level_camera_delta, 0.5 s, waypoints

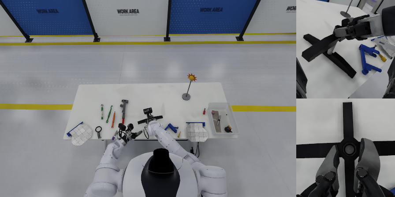R -15 1226 608, -18 70 69, 97 0 25, 30. L -115 1186 512, 69 -3 73, 64 -44 -63, 119. Camera 1335, -2 84 55, 100 3 0

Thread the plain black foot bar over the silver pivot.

R500496499503500501470 L500500500500500500500
